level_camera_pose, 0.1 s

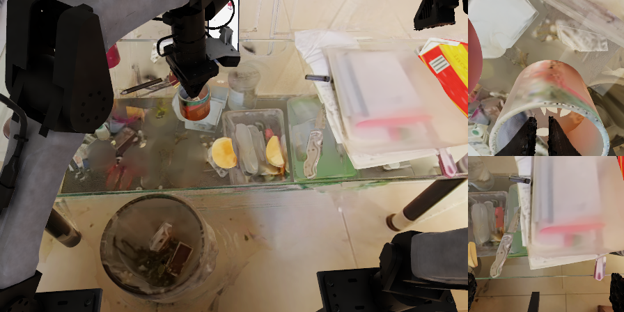R 301 250 382, -1 88 48, 100 -1 5, 94. L -62 503 483, -1 100 1, 55 1 -84, 11. Camera 558, 4 84 54, 100 -5 0
R575563346499588548600499505094 L484626371499600501555501416011

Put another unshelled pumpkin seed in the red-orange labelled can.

L485623371501600501556500417000
